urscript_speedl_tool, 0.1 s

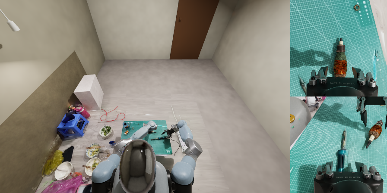R 187 1323 519, -67 73 -17, -22 3 98, 58. L 35 1312 595, -3 97 26, 30 -24 92, 62. Camera 1360, -2 75 67, 100 2 0

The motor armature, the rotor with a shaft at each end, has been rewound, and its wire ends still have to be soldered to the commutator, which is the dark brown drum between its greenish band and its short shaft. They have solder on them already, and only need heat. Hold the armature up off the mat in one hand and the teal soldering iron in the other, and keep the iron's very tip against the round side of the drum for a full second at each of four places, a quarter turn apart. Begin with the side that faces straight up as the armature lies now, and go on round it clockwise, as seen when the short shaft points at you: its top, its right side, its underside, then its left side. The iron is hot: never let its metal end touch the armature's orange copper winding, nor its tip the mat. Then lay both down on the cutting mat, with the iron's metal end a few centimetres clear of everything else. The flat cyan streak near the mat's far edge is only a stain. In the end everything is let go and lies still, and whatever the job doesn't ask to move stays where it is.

speedl(in_tool([0.001, -0.001, 0.030, -0.01, -0.01, 0.03]), a=5) # right
rq_move(113) # right
speedl(in_tool([0.011, -0.002, 0.036, 0.00, 0.00, 0.00]), a=5) # left
rq_move(102) # left
